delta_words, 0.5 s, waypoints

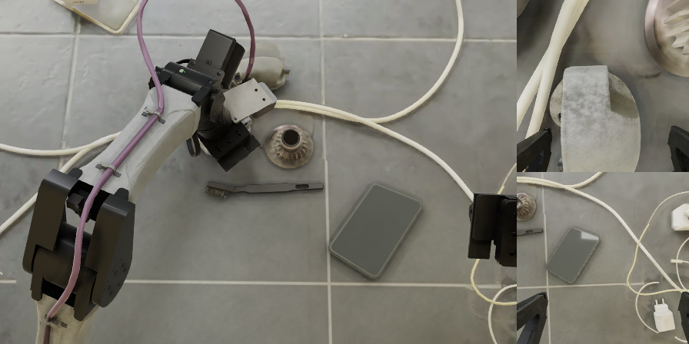R 288 637 157, 3 89 46, 100 -1 -5, 90. L -50 914 360, 19 97 12, 59 -2 -80, 80. Camera 949, 0 95 31, 100 0 0

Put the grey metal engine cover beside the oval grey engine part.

R right 0 L left 38 up 126 near 26 tipaway 7 ccw 6 tipright 8 open 1
